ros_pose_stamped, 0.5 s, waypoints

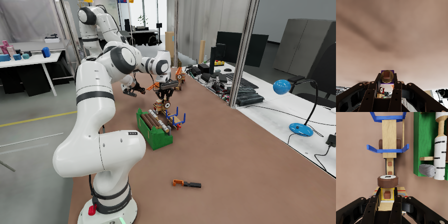R 416 64 138, 2 0 -100, -99 -13 -2, 31. L 330 415 73, 55 44 -71, -63 78 -1, 31. Camera 53 -936 716, 30 79 -53, 93 -36 0
right_pose: {position: {x: 0.4161, y: 0.0642, z: 0.1378}, orientation: {x: -0.750, y: 0.661, z: -0.007, w: 0.004}}
right_gripper: {position: 0.0313}
left_pose: {position: {x: 0.3304, y: 0.4153, z: 0.0729}, orientation: {x: -0.309, y: 0.871, z: 0.124, w: 0.361}}
left_gripper: {position: 0.0310}

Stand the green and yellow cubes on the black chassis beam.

right_pose: {position: {x: 0.4145, y: 0.0618, z: 0.1368}, orientation: {x: -0.750, y: 0.662, z: -0.007, w: 0.003}}
right_gripper: {position: 0.0000}
left_pose: {position: {x: 0.3305, y: 0.4152, z: 0.0729}, orientation: {x: -0.309, y: 0.871, z: 0.124, w: 0.361}}
left_gripper: {position: 0.0000}
